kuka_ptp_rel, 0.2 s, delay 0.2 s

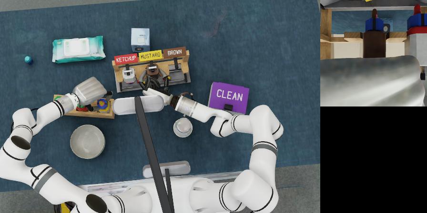R joints 51 -105 12 -65 -105 55 -100, 461 7 158, 90 -1 -43, 0 100 0, 44, tips -19 92 124, -34 133 145, -32 81 87, -42 81 67, -56 83 54. L joints -50 -68 4 -67 127 54 -39, 369 209 121, -34 -25 -91, 58 -82 1, 35, tips -3 93 122, 13 128 146, 18 80 84, 35 78 77, 50 82 63. Camera 63 27 1569, 18 -2 -98, -11 -99 0

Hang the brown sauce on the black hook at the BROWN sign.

R: PTP_REL {A1 -2.72, A2 0.24, A3 -0.51, A4 -4.56, A5 0.30, A6 -0.25, A7 -4.77}
R: GRIP(0.0)
L: PTP_REL {A1 -0.06, A2 0.16, A3 -0.01, A4 -0.19, A5 -0.02, A6 -0.06, A7 -0.02}
L: GRIP(0.0)
